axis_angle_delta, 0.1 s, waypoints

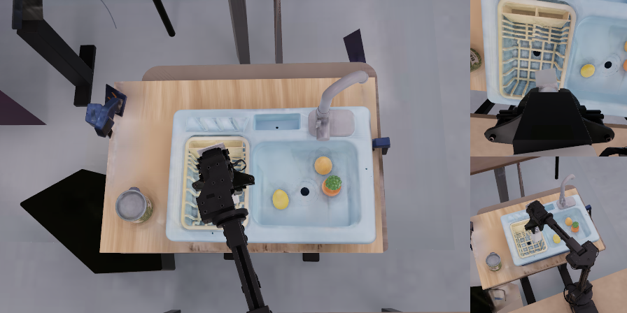R 285 84 183, -3 0 -100, 9 -100 -1, 24. Camera 147 -4 959, 24 9 -97, -1 -100 -9

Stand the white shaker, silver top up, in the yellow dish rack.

position: 0.0 3.0 -2.0; rotation: -0.08 -0.19 0.98 1.5; gripper: 0.0
